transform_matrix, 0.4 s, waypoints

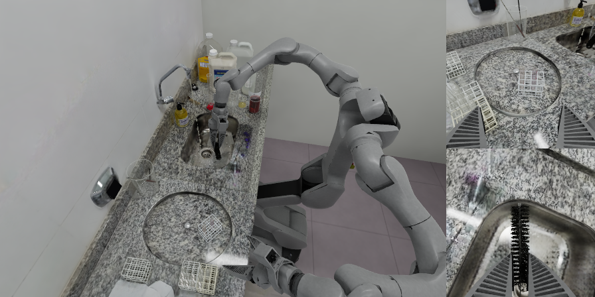R 565 -95 205, 5 25 -97, 92 37 14, 21. L 360 467 319, 67 -38 -64, -50 -87 0, 118. Camera 360 724 1153, 13 -64 -75, -98 -20 0
right matrix: -0.391 0.919 0.048 0.565 0.895 0.367 0.254 -0.095 0.216 0.142 -0.966 0.205; gripper: 0.021
left matrix: 0.551 -0.500 0.668 0.360 -0.322 -0.866 -0.383 0.467 0.770 -0.004 -0.638 0.319; gripper: 0.118

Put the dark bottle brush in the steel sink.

right matrix: -0.569 0.821 0.046 0.584 0.798 0.538 0.272 -0.111 0.198 0.191 -0.961 0.076; gripper: 0.016
left matrix: 0.551 -0.501 0.668 0.360 -0.322 -0.866 -0.383 0.466 0.770 -0.004 -0.638 0.319; gripper: 0.120
